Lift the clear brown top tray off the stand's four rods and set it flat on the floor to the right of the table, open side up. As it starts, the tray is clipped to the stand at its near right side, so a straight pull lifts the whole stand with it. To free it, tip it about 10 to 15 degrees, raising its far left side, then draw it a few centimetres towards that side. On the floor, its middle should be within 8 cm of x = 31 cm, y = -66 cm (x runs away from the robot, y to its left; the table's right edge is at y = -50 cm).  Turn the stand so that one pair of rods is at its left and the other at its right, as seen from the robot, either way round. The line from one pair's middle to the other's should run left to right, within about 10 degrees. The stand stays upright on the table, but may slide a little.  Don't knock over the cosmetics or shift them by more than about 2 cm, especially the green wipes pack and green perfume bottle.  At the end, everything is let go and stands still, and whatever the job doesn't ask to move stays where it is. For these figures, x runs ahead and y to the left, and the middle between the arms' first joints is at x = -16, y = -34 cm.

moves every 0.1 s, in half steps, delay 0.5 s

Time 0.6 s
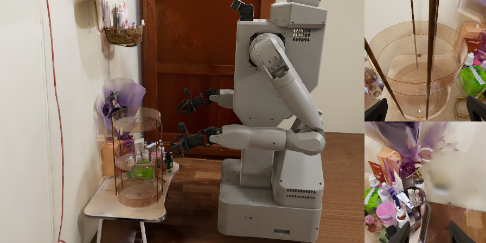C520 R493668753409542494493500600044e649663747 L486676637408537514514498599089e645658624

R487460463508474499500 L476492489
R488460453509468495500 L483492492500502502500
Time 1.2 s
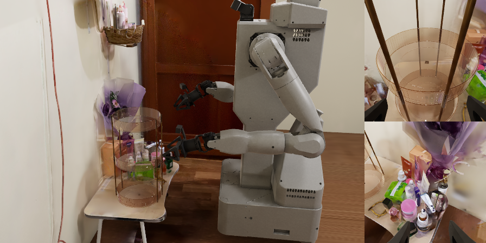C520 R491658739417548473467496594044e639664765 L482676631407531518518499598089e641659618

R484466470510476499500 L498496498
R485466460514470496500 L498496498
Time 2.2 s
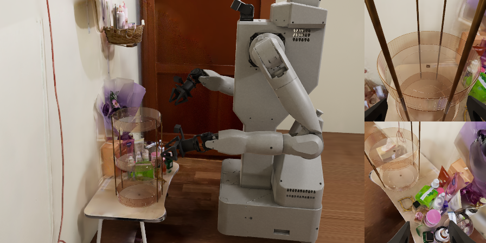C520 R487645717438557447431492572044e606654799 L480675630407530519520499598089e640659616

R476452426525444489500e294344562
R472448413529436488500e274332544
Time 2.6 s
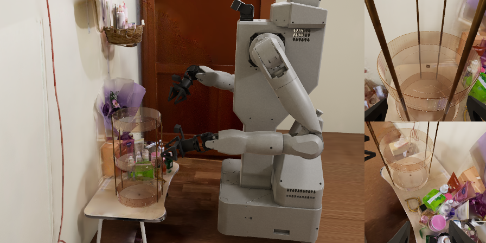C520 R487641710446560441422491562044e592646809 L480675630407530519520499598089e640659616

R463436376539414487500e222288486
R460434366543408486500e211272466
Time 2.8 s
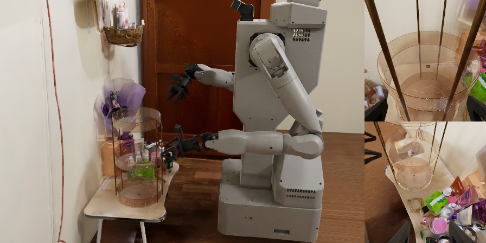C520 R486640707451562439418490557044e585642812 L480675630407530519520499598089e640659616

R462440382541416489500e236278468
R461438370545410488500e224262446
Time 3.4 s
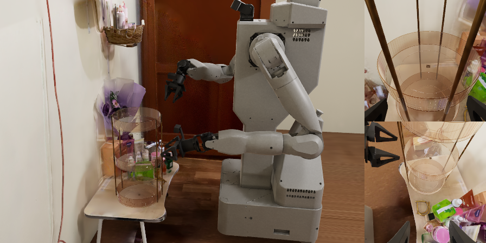C520 R484636696466567434408490537044e565630814 L480675630407530519520499598089e640659616

R451450359560396496500e240228353
R454456379556408497500e270244363
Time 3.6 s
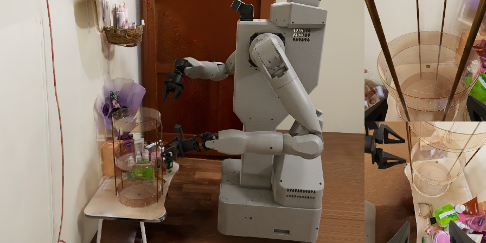C520 R483634691473569433405491529044e558626813 L480675630407530519520499598089e640659616

R453460373561404500500e275242338
R451466373561404502500e289248320
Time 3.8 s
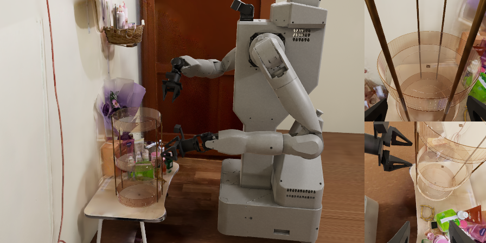C520 R483633686479570432403491521044e551622811 L480675630407530519520499598089e640659616

R453470389557412503500e314268329
R454474395557416505500e331284325
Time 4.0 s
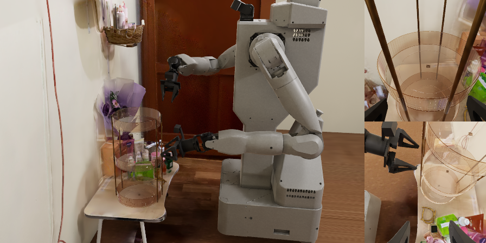C520 R482631681486572432401492512044e544617809 L480675630407530519520499598089e640659616

R453478403555422507500e354304326
R454482415551430507500e377330333
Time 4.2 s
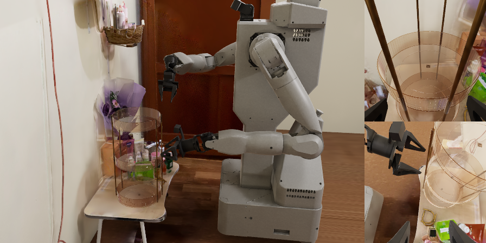C520 R481630676493574434400492501044e536611805 L480675630407530519520499598089e640659616

R458484427545440508500e401358348
R466486440537452507500e426392371
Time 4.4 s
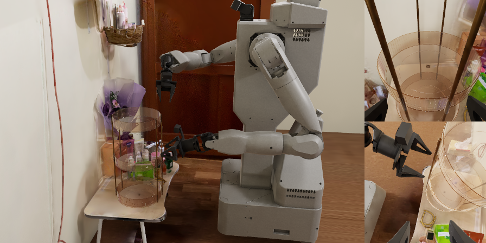C520 R480629670500577436401492490044e529605800 L480675630407530519520499598089e640659616

R472488453527464506500e450426400
R481490466517476504500e470458429
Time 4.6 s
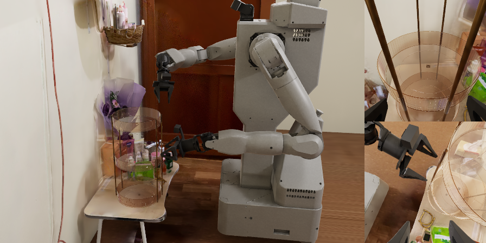C520 R479629665508581442403493478044e521598794 L480675630407530519520499598089e640659616

R489496477506488503500
R496504488504492499500
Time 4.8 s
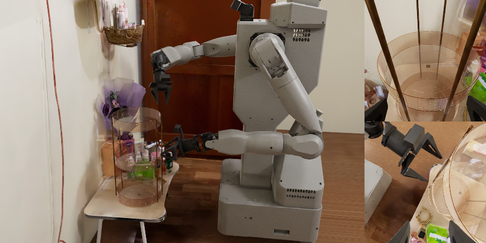C520 R478628660515585450407495465044e514590786 L480675630407530519520499598089e640659616

R494512497506494499500
R494508499
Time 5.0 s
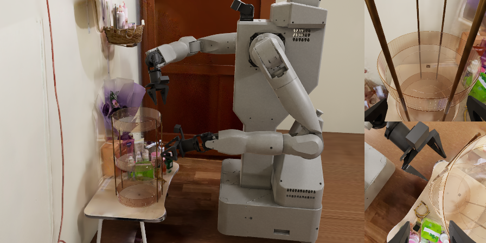C520 R475628656519590461412498452044e509582776 L480675630407530519520499598089e640659616

hold
Re502510502
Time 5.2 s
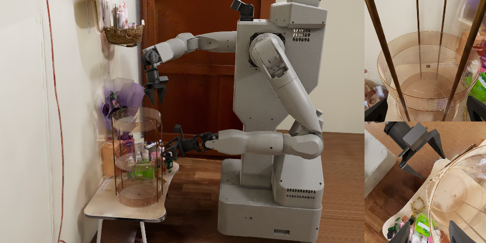C520 R474625651519592466416498445044e506577769 L480675630407530519520499598089e640659616

R499502506e503510504
R499502504
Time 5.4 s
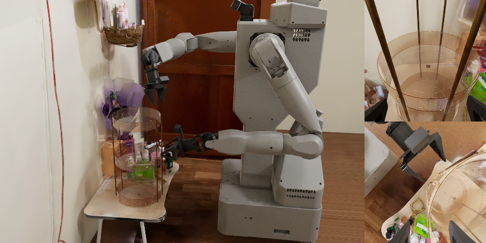C520 R473626650521592468417499444044e505577767 L480675630407530519520499598089e640659616

R501506504
R500506502
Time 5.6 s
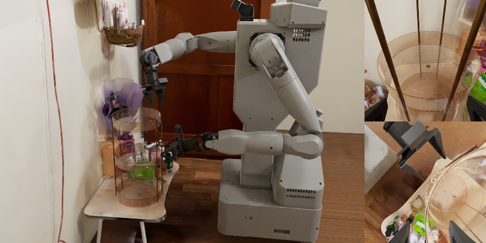C520 R473627650520593469418499443044e505577766 L480675630407530519520499598089e640659616

hold
hold
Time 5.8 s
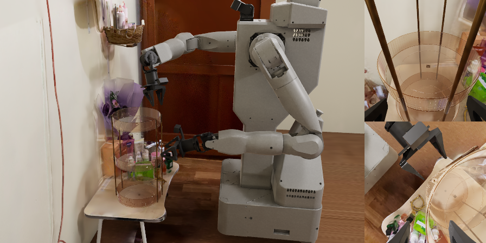C520 R473626650520593470418499443044e505577766 L480675630407530519520499598089e640659616

hold
hold
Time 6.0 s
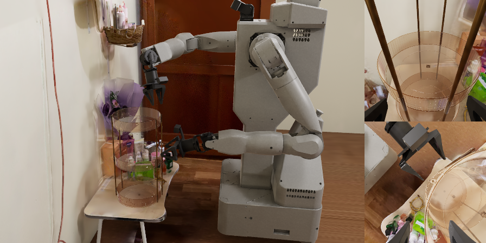C520 R473626650520593469418499442044e505577766 L480675630407530519520499598089e640659616

hold
R500508502 L494500501
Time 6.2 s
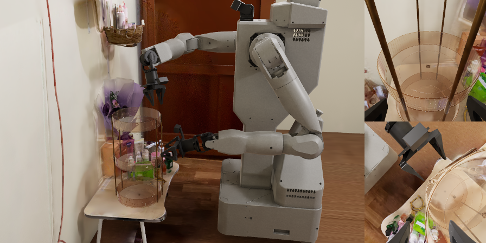C520 R473626650521593469418499442044e505577766 L480675630407530519520499598089e640659616

R501518504 L488498502498500502500
R503536504 L476496503
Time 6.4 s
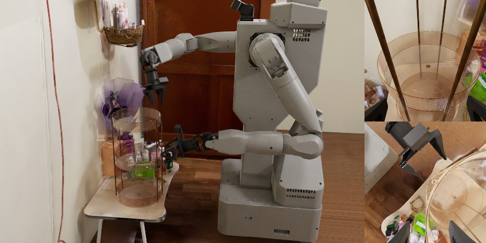C520 R473627650521593470418499442044e505578766 L480675630407530519520499598089e639659616

R503550506500498500500 L468496504500498500500
R503554508e508546503 L464496505
R501552506e510548501 L465496509
R502538502 L475500509
R500524500 L485502506
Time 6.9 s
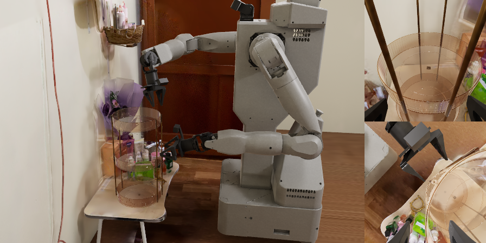C520 R473628650521593469418499442044e505579766 L478675630406530519520500598089e638660616

R498508500500500500460 L494502503498500500482
R496500501498500500460 L498504502498500500482
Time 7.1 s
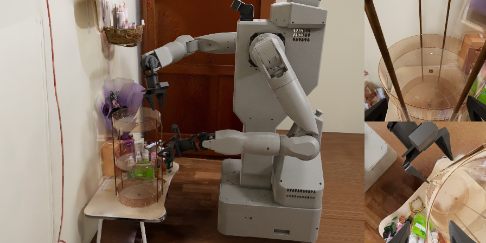C520 R473633650520593470419499441044e506582766 L475674629406530518518500598089e635661616

R496498501498500500470 L500504502500500500490
R502496502500500498490
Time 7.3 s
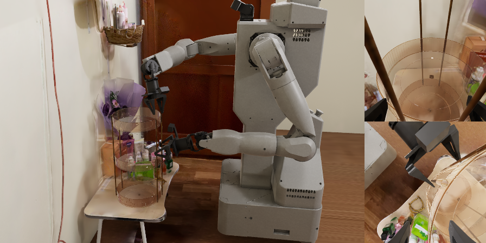C520 R474638651521593470419499441044e507586766 L472674630406529518518499598089e632663617

R503496504502500498494
R502496502502500498494 L500504500
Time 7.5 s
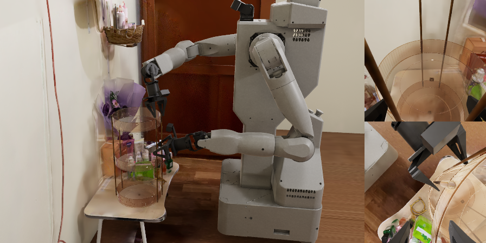C520 R474641651522593470419500441037e507588766 L471673630406529518518499598085e631663617

R500496502500500500494 L500504500500500500506
R502498502498500502494
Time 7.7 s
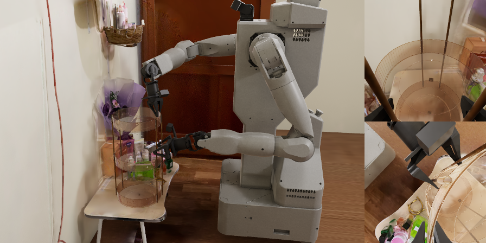C520 R473641650520593469419498441008e507588766 L471674631406529518519500598076e631663617

R502498502497500504494
R502498502493500509494
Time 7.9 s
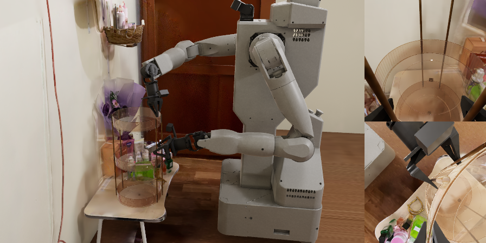C520 R473641650520593469419498442007e507588766 L471674631406529518519500598076e631663617

R502498502490500513494
R504496501488500516494e514524528
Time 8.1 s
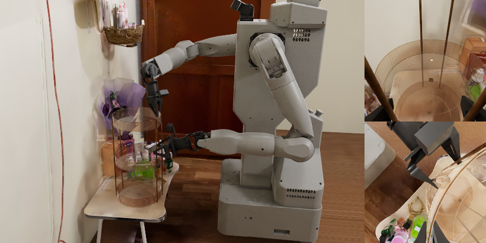C520 R473641651521593469419499442007e507588766 L471673631406529518519500598076e631663617

R504496501488498516494e516524528
R506496499488498514494
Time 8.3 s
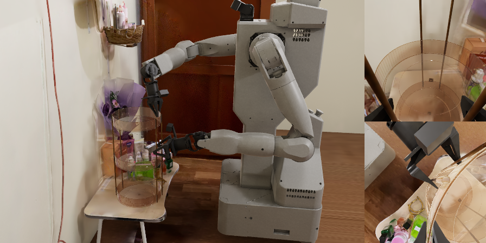C520 R473641651520593469419498442007e507588766 L471674631406528518519500598076e631663617

R508500499490498513494
R501498496490498513494 L499502496
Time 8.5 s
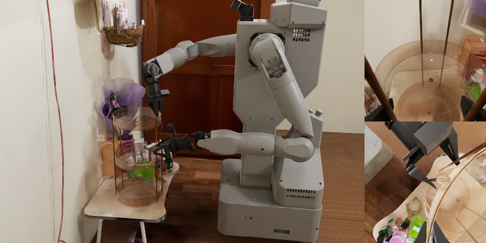C520 R473641651517593467419494442007e508589768 L471674631406528518519500598076e631663617

R497494492491498511494 L499502494
R492492489495498505494 L499502494
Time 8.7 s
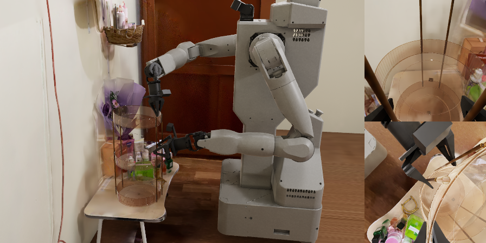C520 R473641652512592464419488443007e509591771 L471674632406528519520500598076e631663617

R490492487 L499502496
R486492484
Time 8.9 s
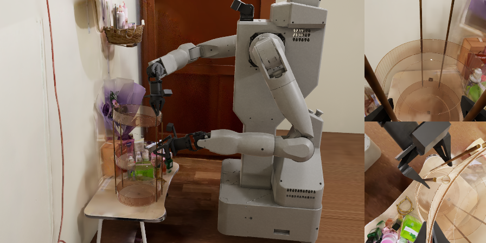C520 R473641652508592461419483443007e510593773 L471674632406528519520500598076e631663617

R482492484 L499500496
R480482483502500498494
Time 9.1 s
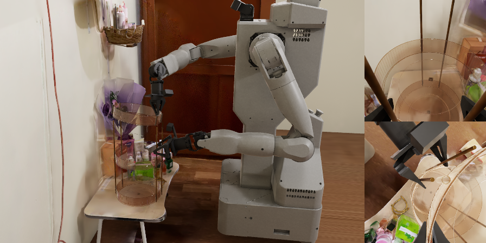C520 R473641651504591458420477444007e511593775 L471674632406528519520500598076e631663617

R480472485503500496494
R480462487505502495494
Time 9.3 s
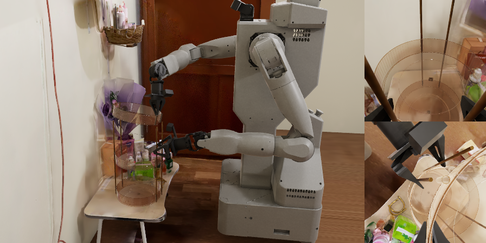C520 R472641651503590457421476444007e511594775 L471674632406528519520500598076e631663617

R484456488505502493494
R489460489503502496494
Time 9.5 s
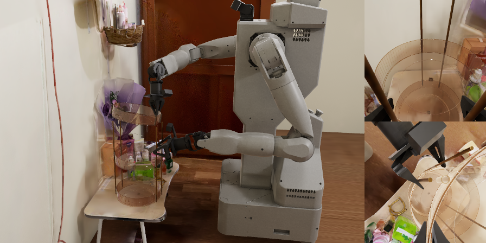C520 R472641650505590457421477443006e511594774 L471674632406529519519499598076e630663617

R492472487502500498494
R495480491504500497494
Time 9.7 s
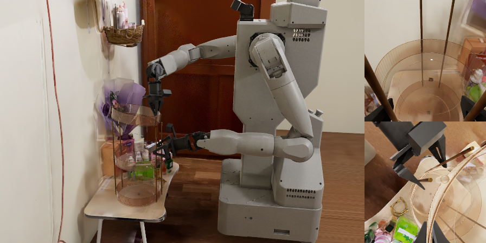C520 R471641650508591459421481442006e510593772 L470674632406529518519499598076e630664617

R493482493504502497494
R491480491502502498494
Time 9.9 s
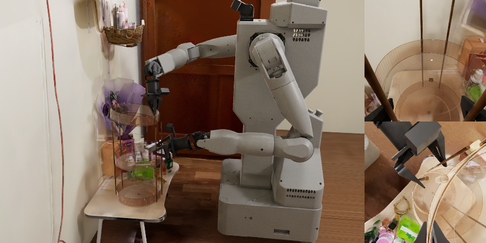C520 R470638650511592462420486442006e509591770 L470674632406529518519499598076e630664617

R493480493501500496494
R493484491
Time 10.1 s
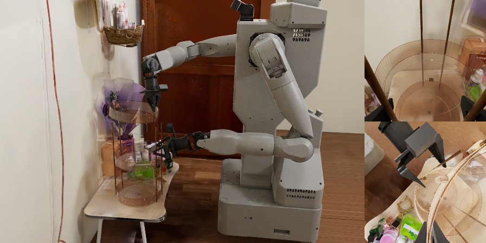C520 R470634649513592463420488442006e507588768 L470674631406529518519499598076e630664617

R493488491
R493492491
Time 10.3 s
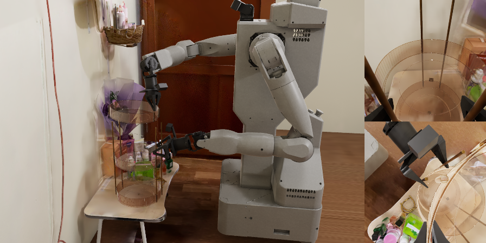C520 R470633649516592465419492441006e507587767 L470674631406529518519499598076e630664617

R495494493
R495494493
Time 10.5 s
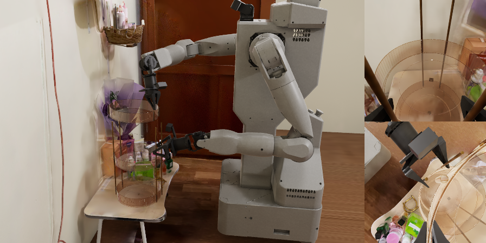C520 R470632649518592467419495441006e506586766 L470674631406529518519499598076e630664617

R495494493
R495494493
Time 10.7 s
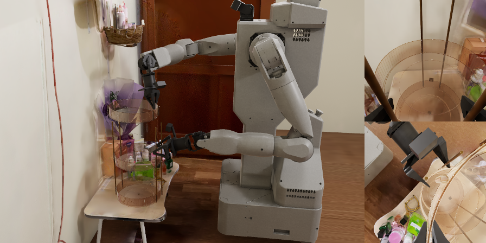C520 R470631649519592467419496441006e506585765 L470674631406529518519499598076e630664617

R497496494
hold
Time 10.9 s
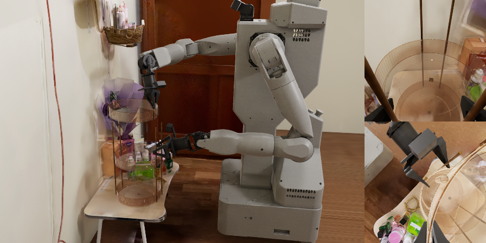C520 R469631649519592467419496441006e506585765 L470674631406529518519499598076e630664617

hold
hold
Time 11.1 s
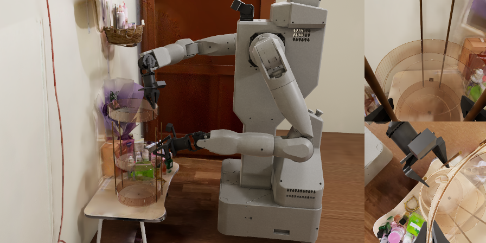C520 R469631649519592467419496442006e506585765 L470674631406529518519499598076e630664617

hold
R508500515502502500494 L500500498500502500500
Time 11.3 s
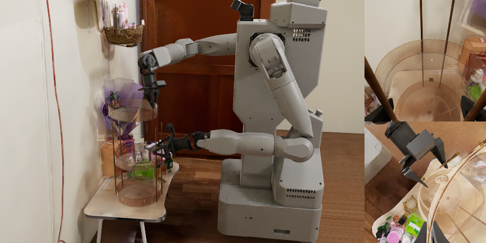C520 R469630649518592467419495442006e506585765 L470674631406529518519499598076e630664617

R518500528 L499500496500504500500
R530500546502504500494 L499500492500508500500
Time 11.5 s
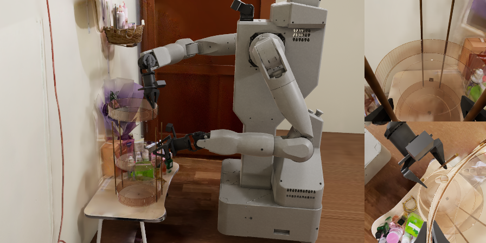C520 R469630648518592466419494441006e506585764 L470674631406529518519499598076e630664617

R533502566502508498494 L497500490500510500500
R534504572502510498494 L496500488500510500500
R536504572500508498494 L494500487500512500500
R539504569500508500494 L492500485500516500500
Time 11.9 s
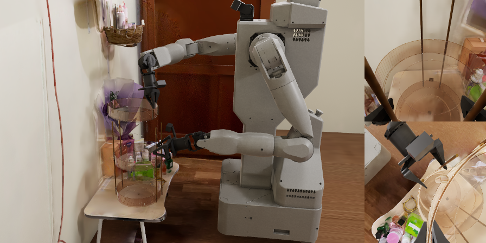C520 R470630648518593466419494441006e506585765 L470674632406529519520500598076e630663617

R544506571502508498494 L491500481500516500500
R529506551 L492500483500510500500
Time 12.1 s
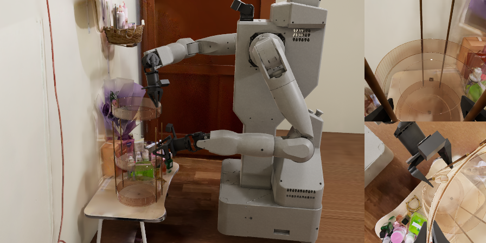C520 R474629653518593467419495442006e507584770 L470674631407529522523500597076e630663615

R527504549500504498494e529516549 L490502483498510500500
R532504558500506500494e536516558 L487500480498514500500
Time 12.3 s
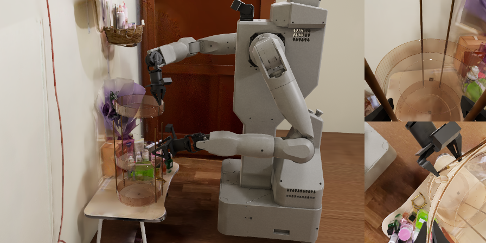C520 R477629659516593467417495445006e510584777 L470674631408529526527500596076e629663612

R549506564502506498494 L484502474498518498500
R531510554503506496494 L487502478498512498500
